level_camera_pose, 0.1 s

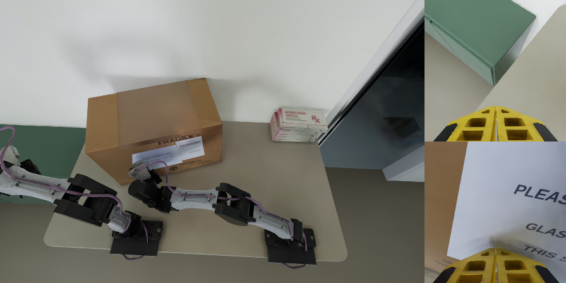R -290 814 363, -47 32 82, 85 -10 52, 0. L -637 677 293, -39 75 53, 80 -1 60, 0. Camera 938, 1 85 53, 100 -1 0
R428704341453532582585490552000 L341669323461575553580499560000

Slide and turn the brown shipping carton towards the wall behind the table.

R429702345454530584586493550000
